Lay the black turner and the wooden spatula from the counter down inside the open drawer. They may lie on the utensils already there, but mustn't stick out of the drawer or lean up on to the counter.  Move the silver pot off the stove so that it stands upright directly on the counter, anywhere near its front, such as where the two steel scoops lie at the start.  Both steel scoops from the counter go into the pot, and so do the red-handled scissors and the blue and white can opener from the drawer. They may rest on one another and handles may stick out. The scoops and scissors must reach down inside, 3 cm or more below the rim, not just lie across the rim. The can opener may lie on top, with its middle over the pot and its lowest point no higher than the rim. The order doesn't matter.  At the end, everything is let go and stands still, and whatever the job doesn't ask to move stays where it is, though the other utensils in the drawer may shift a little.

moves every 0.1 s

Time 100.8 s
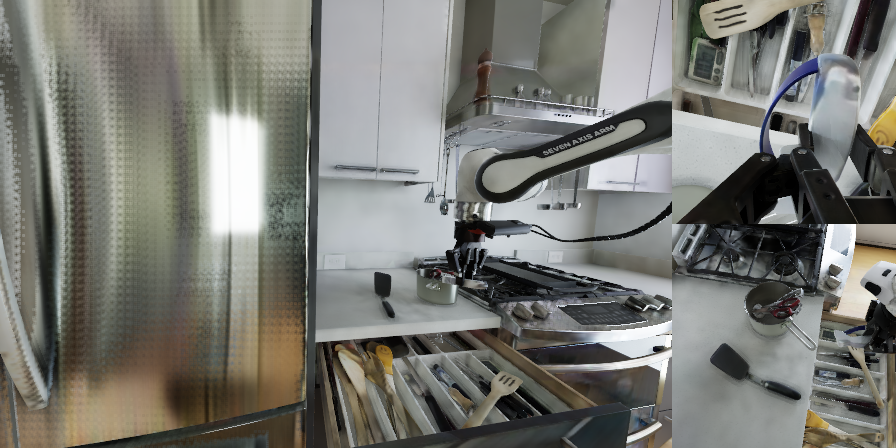C504 R591548405498600506407501463030e665464307

R504455525499511501490
R501474518499506500490
R499488511499503500490
R497496507
R497499504
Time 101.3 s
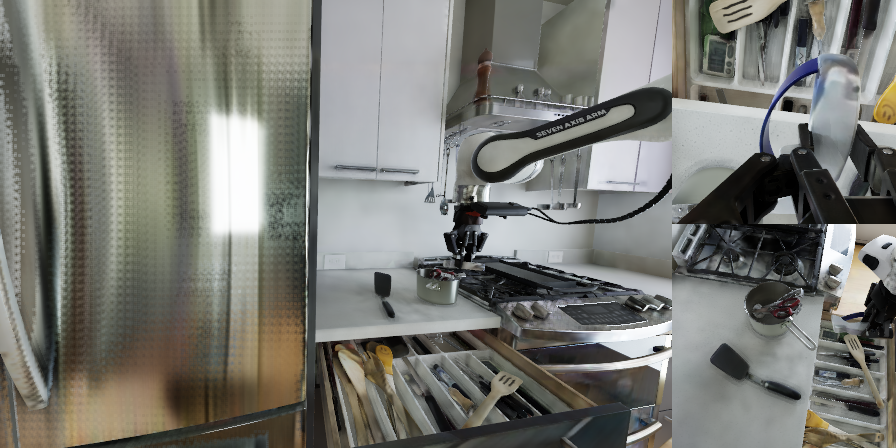C504 R592539409499600505405500470030e664464309

R498499503
R498498503
R499498502
R499499502
hold
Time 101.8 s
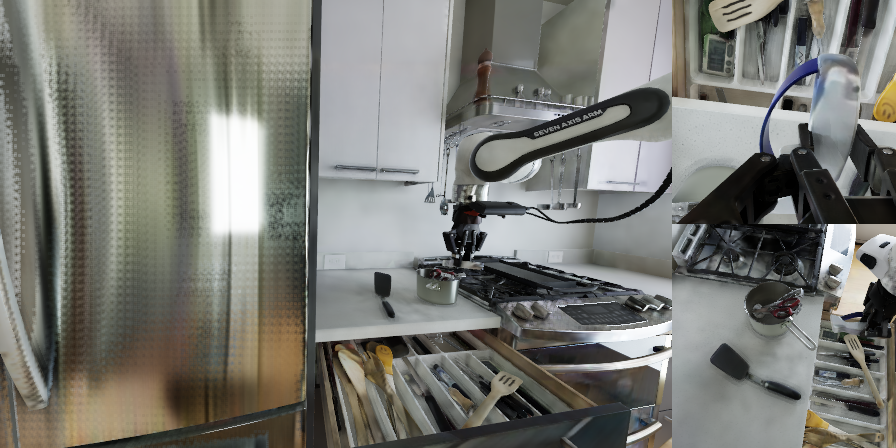C504 R591539410498600505404500471030e663464310

hold
hold
hold
hold
hold
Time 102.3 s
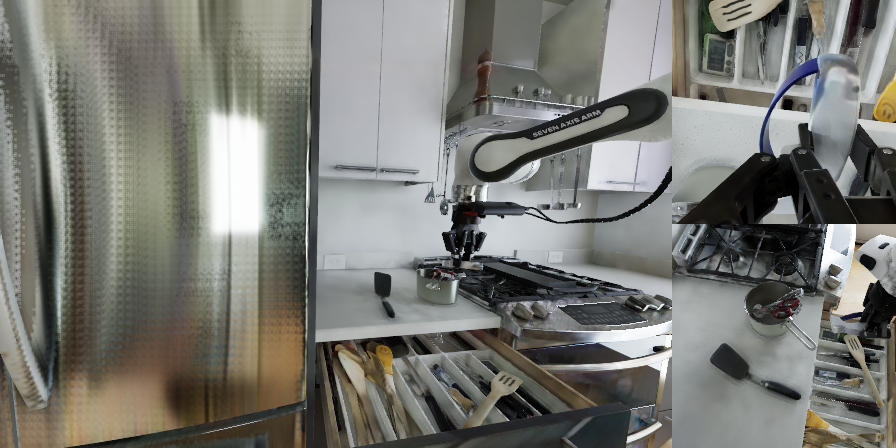C504 R591539410499600505404500471030e663464311

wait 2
R499498504e499499504
R497495517499501501490e495498517
R495491538498502502490e490496536
R495490562496504502490e484496560
R498493586494506502490e479499582
R504501604493508501490e475505600
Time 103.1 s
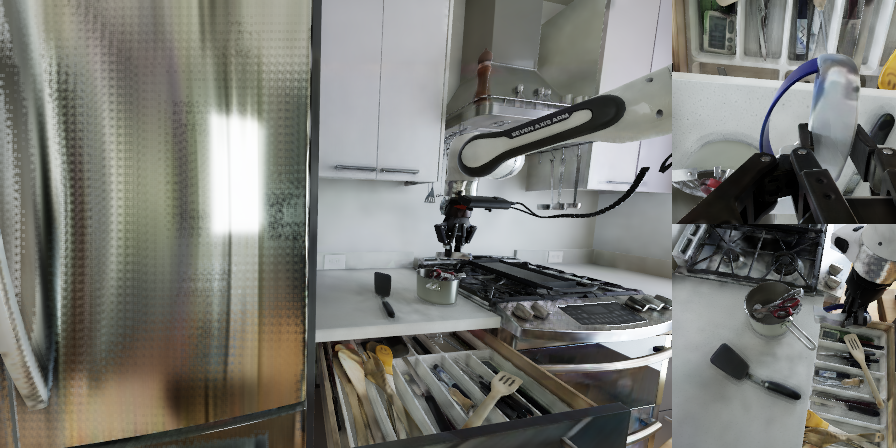C504 R591535426496600504403497475030e659464323

R510511616493509500490e473515610
R517522618493510499490e474525611
R520530611494509497490e475533605
R520533597495508496490e479538593
R519529579497507496490e483537575
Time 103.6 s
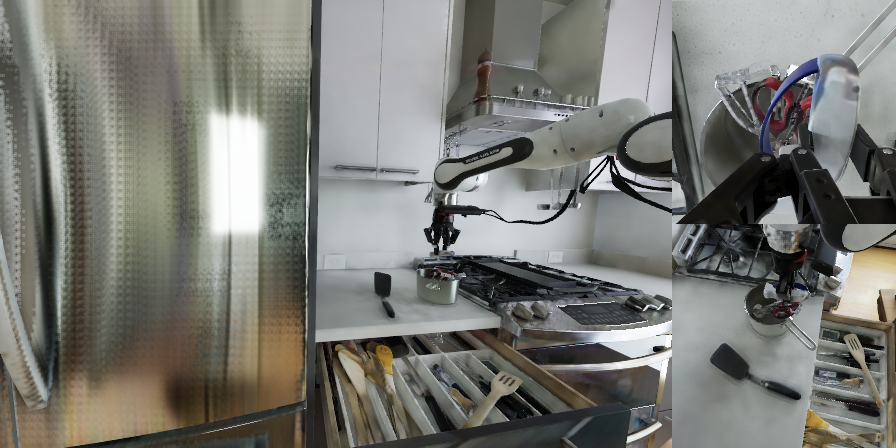C504 R601544465498600498401497489030e652470356

R512520555498505497490e487529553
R504509531499502497490e491519531
R497500514
R495495505
R495495501
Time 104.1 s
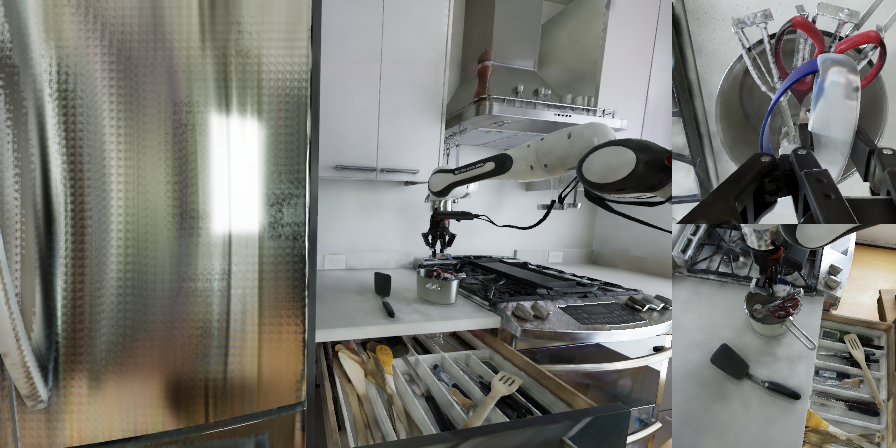C504 R605548476499600496400499492030e650477368

R495497499
R495500499
R495501499
R497501500
hold
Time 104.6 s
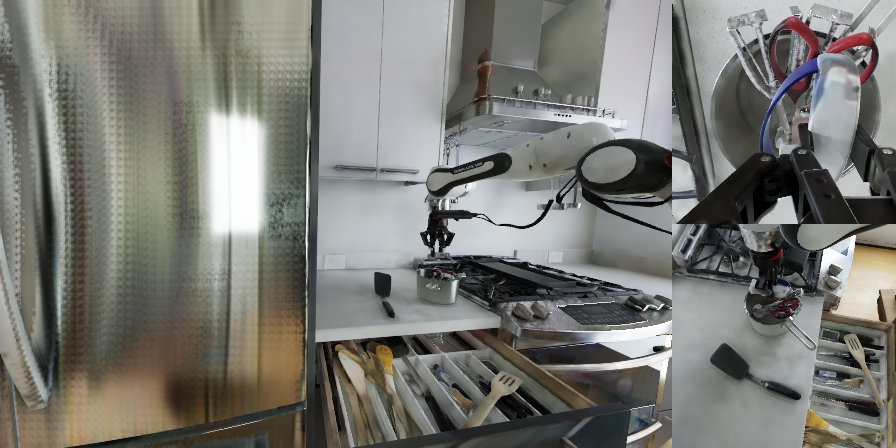C504 R603547476500600496400500490030e650477368

hold
hold
hold
hold
hold
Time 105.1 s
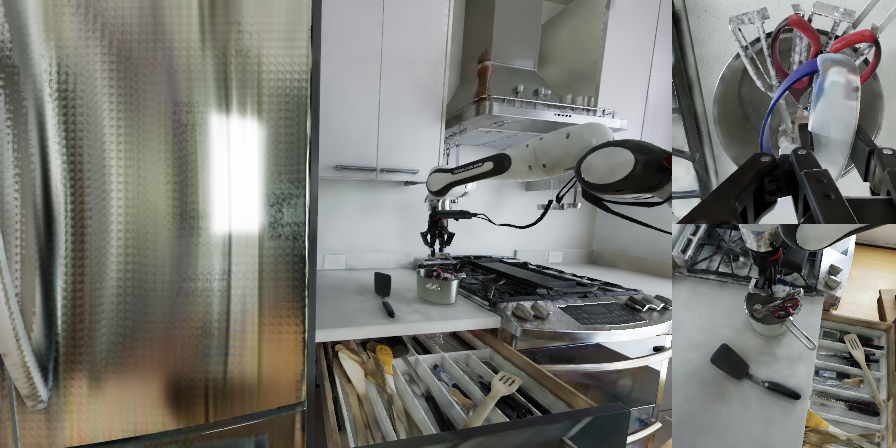C504 R603547476501600496400500491030e649477369

hold
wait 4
R500507501496500500490
R500514503493500500490
R499525507487500500490
R497532511485500500490
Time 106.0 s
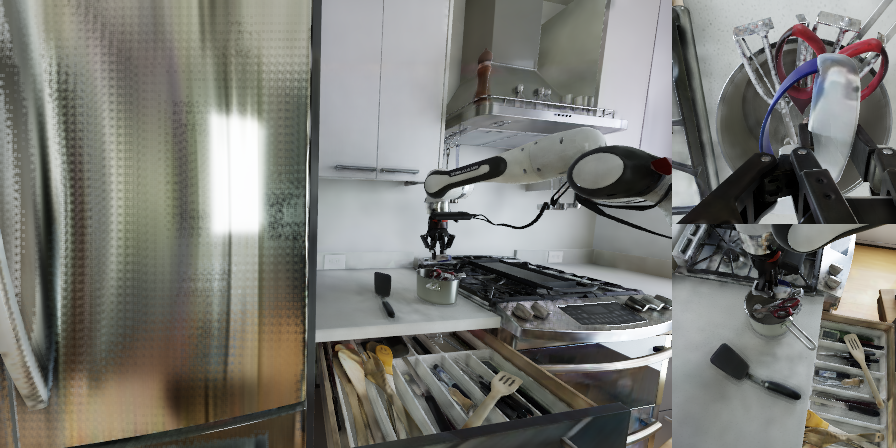C504 R605551475503599489400502492030e648480372

R495528513487500501490
R493526514490500502490
R493521511492500503490
R493516508494499504490
R493512506495499504490
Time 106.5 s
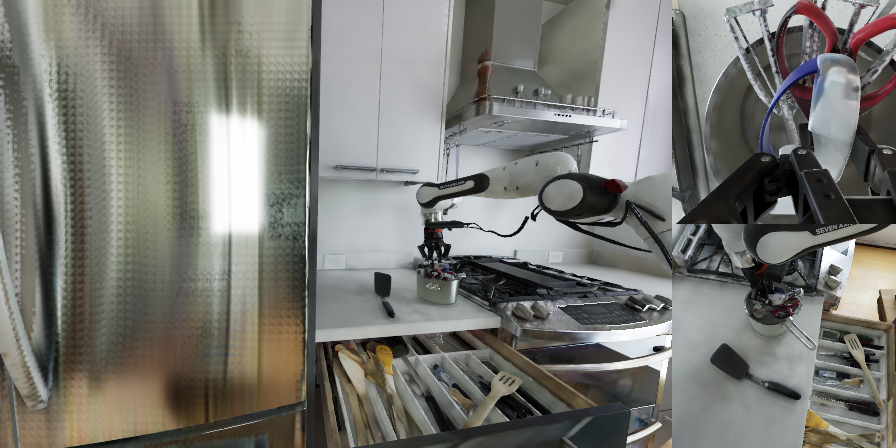C504 R605561478506597477400504493030e645491383

R494508504496499504490
R494507502497499504490
R494507502498499504490
R494508501498499505490
R494508500498499505490
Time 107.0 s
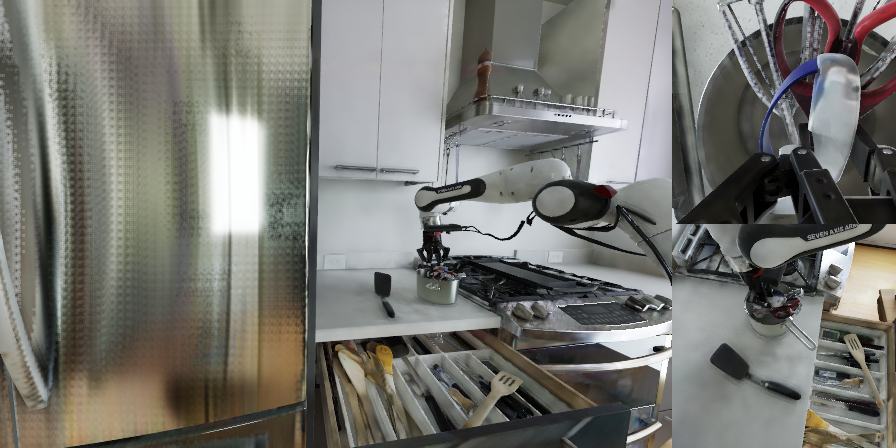C504 R604564479506597475400504493030e645494386

R494507500499499505490
R495504501499499504490
R495502501500499504490
R495501501500499504514
R495501501500499505513
